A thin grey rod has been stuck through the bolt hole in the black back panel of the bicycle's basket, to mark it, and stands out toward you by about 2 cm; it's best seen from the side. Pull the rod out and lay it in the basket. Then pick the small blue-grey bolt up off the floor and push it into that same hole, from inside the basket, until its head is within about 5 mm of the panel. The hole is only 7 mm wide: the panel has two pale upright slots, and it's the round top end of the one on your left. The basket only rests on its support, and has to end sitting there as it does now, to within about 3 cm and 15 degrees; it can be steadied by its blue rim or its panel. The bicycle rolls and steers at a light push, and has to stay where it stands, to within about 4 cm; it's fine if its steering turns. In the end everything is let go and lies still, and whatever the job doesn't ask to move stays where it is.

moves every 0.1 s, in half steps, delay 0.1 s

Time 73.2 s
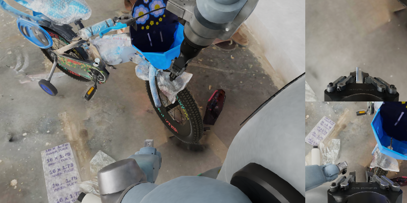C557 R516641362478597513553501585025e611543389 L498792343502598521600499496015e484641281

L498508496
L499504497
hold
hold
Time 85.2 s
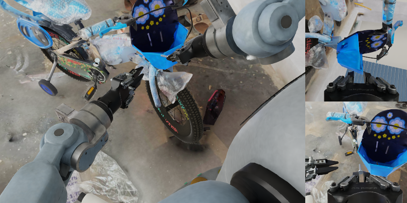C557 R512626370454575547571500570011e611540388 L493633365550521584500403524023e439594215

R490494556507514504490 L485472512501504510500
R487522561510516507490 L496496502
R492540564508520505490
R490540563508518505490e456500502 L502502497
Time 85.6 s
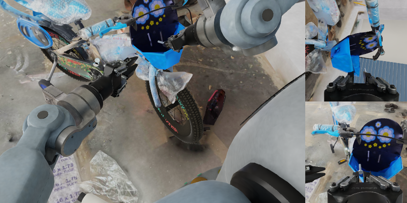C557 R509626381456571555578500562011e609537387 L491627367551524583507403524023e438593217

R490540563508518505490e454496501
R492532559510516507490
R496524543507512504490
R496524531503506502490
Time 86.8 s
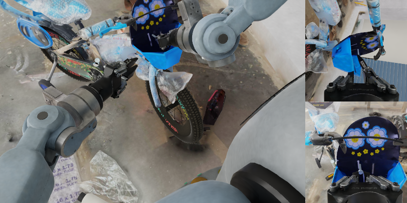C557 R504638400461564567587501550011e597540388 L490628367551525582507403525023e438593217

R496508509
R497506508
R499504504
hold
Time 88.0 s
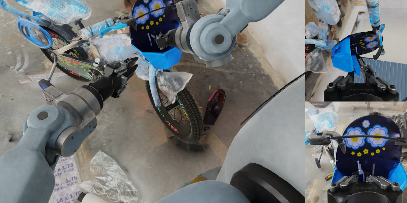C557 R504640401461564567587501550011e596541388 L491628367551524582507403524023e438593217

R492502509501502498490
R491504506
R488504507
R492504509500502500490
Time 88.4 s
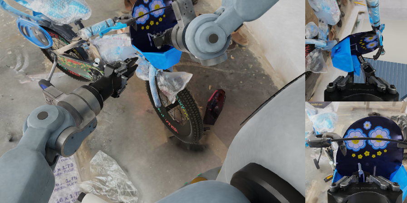C557 R502640403462564567587500549011e594541388 L491628367551524582507403524023e438593217

R494502506
hold
hold
hold
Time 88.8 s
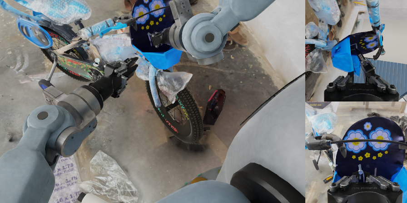C557 R501641404463563568588500548011e593542388 L491628367551524582507403524023e438593217

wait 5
R501502498
R499502497
R498502499
hold
R498500503
hold
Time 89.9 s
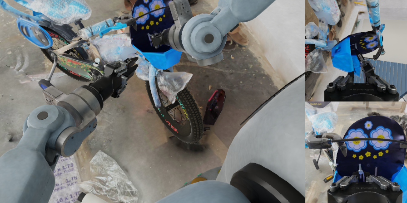C557 R501641404463564568588500548011e593542388 L491628367551524582507403524023e438593217

R499500502
R499502502
hold
R498502503
R499500502
hold
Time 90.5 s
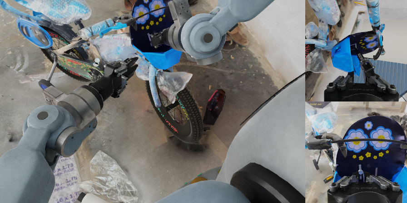C557 R500641404463564568588500548011e593542388 L491628367551524582507403524023e438593217

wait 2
R498502506
R496504509
R494504513
R496504514
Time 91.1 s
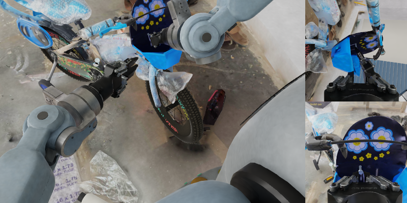C557 R500642405463564568587500549011e593542388 L491628367551524582507403524023e438593217

R497504508
R497504508
R496504509
R497504508
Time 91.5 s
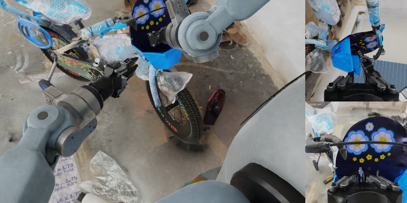C557 R499642407463564568587500549011e593543388 L491628367551524582507403524023e438593217

R497504508
R496504509
R499504509
R499502504
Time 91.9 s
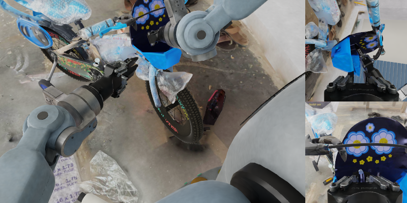C557 R498643409463563568587500549011e593543388 L491628367551524582507403524023e438593217

hold
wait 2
R502502501498500499514
R502502501498500499507
R501498503500502500505
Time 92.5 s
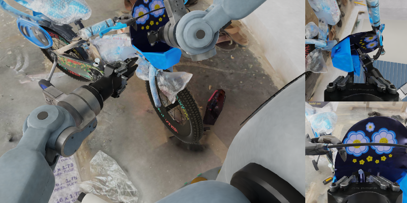C557 R498643409463564567587499549015e593543389 L491628367551524582507403524023e438593217

hold
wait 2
R501498496
R503496492
R505494489
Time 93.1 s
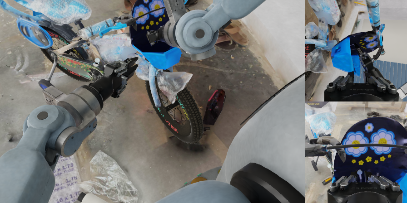C557 R498643409464564568588499548018e593543388 L491628367551524582507403524023e438593217

R504492486
R503494492
R501496496
hold
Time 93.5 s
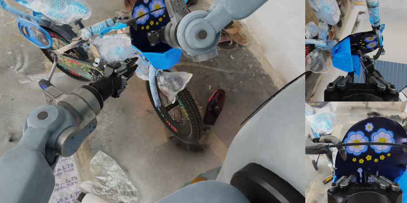C557 R499642407464564568588499548018e593543388 L491628367551524582507403524023e438593217

hold
R501498498500500500488
R501498498500500500488
R500500500500500500493
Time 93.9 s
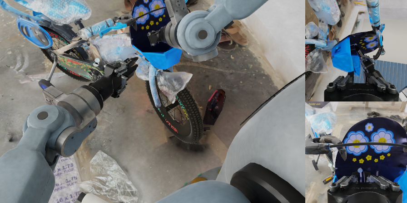C557 R499642407463564568588499548009e593543388 L491628367551524582507403524023e438593217

hold
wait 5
R499500502
R498502506
R497502508
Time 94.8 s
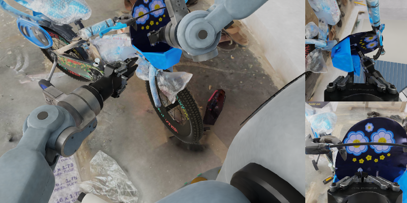C557 R499642407463564568588500548002e593543388 L491628367551524582507403524023e438593217

R497504508
R498506506
R498506506
R498504503
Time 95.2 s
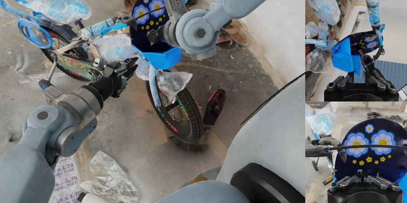C557 R498642409463564568588500548002e593543388 L491628367551524582507403524023e438593217

hold
hold
hold
R508496488500500500528
R515488474500500500528
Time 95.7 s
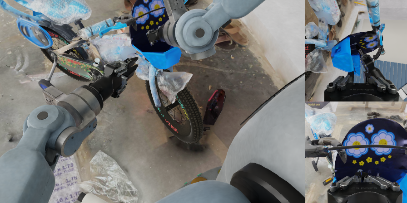C557 R498642409464564568588500548006e593543388 L491628367551524582507403524023e438593217

R522464455500498500521
R526446445500498500506
R527436441
R527438441
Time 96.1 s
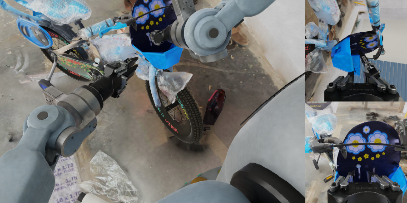C557 R503635401464564568588499547030e595538387 L491628367551524582507403524023e438593217

R515462462
R503486485e498480492
Re496486495
hold
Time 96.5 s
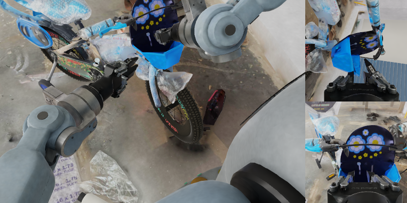C557 R506629395463564567588500548030e597533386 L491628367551524582507403524024e438593217

hold
hold
hold
hold
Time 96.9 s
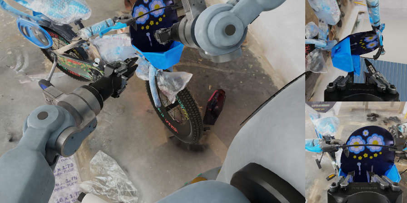C557 R506629395463564567588500548030e596533386 L491628367551524582507403524024e438593217

hold
hold
hold
hold
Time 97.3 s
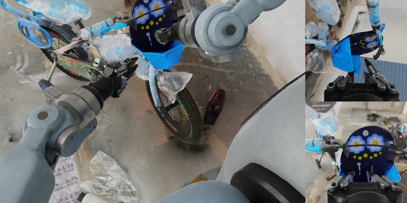C557 R506629395463564568588500548030e596533386 L491628367551524582507403524024e438593217

hold
hold
hold
hold
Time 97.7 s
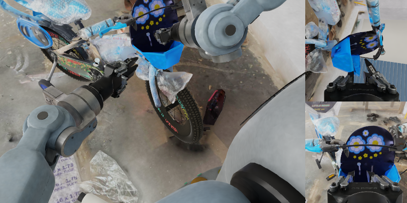C557 R506629395463564568588500548030e596532386 L491628367551524582507403524024e438593217

done
